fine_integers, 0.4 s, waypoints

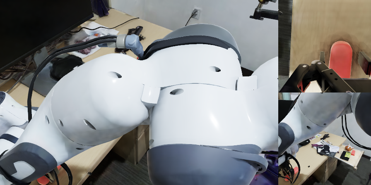R 655 223 20, -7 0 -100, 99 12 -7, 62. Camera 238 341 763, 35 -57 -75, -85 -52 0
65524,22304,1979,-20473,-23189,700,6188

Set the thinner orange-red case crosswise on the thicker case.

63828,18437,7300,-20445,-23330,686,6202
